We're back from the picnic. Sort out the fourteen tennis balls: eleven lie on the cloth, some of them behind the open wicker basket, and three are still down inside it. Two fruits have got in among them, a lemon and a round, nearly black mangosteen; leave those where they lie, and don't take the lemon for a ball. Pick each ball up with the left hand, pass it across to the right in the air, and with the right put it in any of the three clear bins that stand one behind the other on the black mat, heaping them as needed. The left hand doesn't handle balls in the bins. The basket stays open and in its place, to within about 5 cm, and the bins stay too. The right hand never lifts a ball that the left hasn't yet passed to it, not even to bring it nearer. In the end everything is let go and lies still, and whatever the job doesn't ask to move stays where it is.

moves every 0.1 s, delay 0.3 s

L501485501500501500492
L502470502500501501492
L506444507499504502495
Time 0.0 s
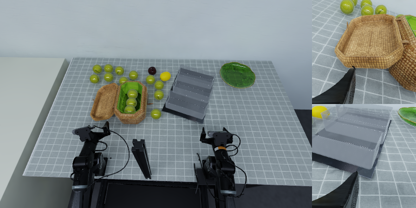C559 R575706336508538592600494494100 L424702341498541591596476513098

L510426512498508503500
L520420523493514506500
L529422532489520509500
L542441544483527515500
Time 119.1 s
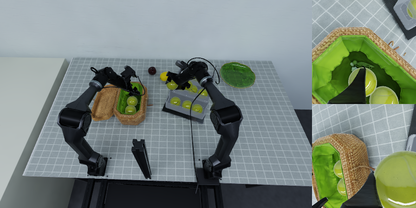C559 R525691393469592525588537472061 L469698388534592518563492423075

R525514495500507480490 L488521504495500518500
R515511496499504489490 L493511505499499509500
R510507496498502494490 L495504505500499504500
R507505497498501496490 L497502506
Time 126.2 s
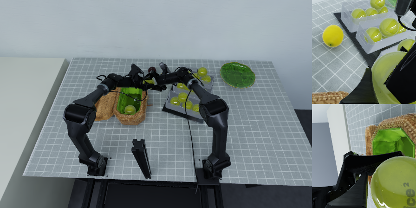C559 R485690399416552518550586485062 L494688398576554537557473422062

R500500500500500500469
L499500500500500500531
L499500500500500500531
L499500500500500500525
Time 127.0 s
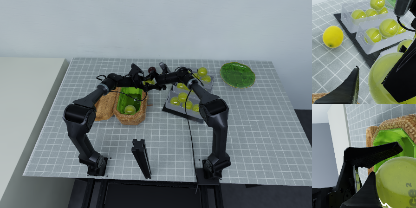C559 R485690399416552518550585486061 L493688398576554537557474422091

R577495489499505482490 L448500469496512512500
R589495480498507470490 L442520461494520522492
R593498475497508462490 L443536459492526528492
R593502471495510456490 L449546462492530532495
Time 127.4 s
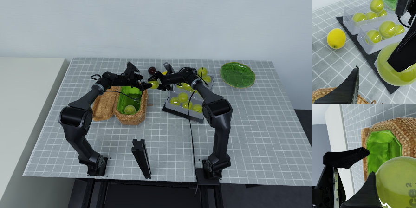C559 R498690398421558520555582484061 L484683394575556535555477420091

R594505469494512453490 L454550466492531534500
R594509469495513452490 L461556470492530533500
R594512469495513452490 L466558472492528532500
R575518475496511460490 L478551478493524526500
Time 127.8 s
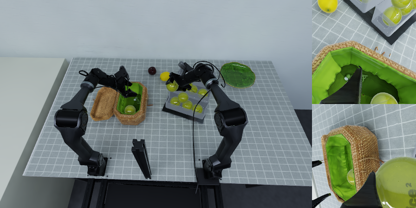C559 R527689388455587523584549476061 L467693383560579512535488407084

R556523480497509468490 L488543482494519520500
R532517488498506481490 L495528488495512512500
R517508494499503490490 L497518492496506506500
R508500499501502496490 L498512494496503503500
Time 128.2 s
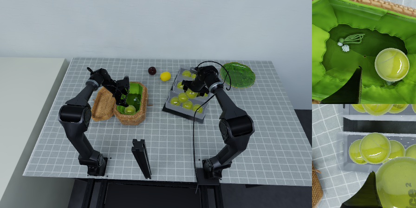C559 R552694380500598520593507464061 L458708377535594496513491401084

R505499499 L498510495497502502500
R504499499 L499510495497502501500
R504499499 L499509495497502501500
R504500499 L499508495497501501500
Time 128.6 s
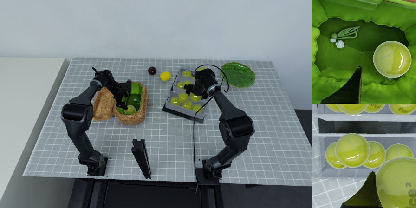C559 R555696378507598519593500463061 L457710376530595494509491401084

R503500499 L499506496
L499503497
L500501498
hold
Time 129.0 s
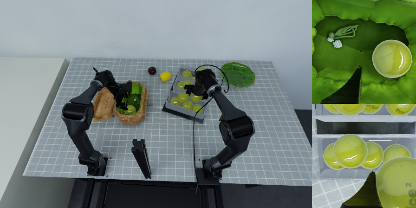C559 R556696378509598519592499462061 L457712376530595492508489401084

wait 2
R500509502 L502509498497501501500
R500518503 L505519497494501502500
R500532503 L507527495492501503500
R500542503 L508531495492501503500
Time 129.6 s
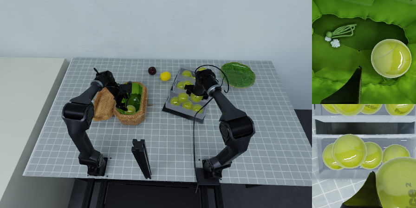C559 R556697378509598520592499462061 L458713375529595490507487401084

R500540502 L509530496495500502500
R500533502 L508530497
R500524502 L507525498
R500519502 L506522497
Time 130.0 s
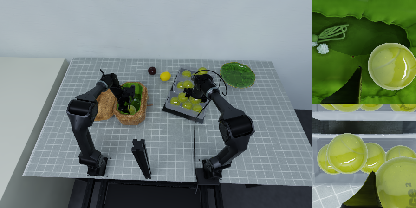C559 R556707378509598520593499462061 L460722373526595481505479402084

R500513502 L503515497
R501508501 L502508500
R501505500499500500518 L501504501
R501504500499500500518 L501503501
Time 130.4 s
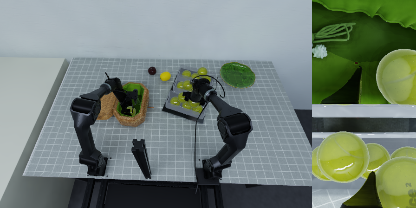C559 R556713379509598520593500462061 L462728371525595481507479402084

R501504500499500500514 L501503501500500499460
R501504500 L501503501500500499460
R501491499 L500502504501500499460
R500478499 L500502505502499500468
